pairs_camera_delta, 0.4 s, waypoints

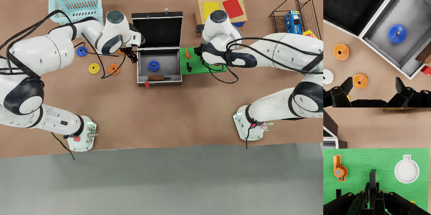R 243 -299 1116, 3 21 98, 100 -6 -2, 13. L -191 -296 1111, -2 19 98, 66 74 -13, 89. Camera 1217, -1 -20 -98

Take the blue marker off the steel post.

R: position x=+80 y=+9 z=-14 rotation rx=+0.6 ry=-0.7 rz=+1.1 grip=-13 | L: position x=+84 y=-9 z=+34 rotation rx=-0.2 ry=+1.3 rz=-0.2
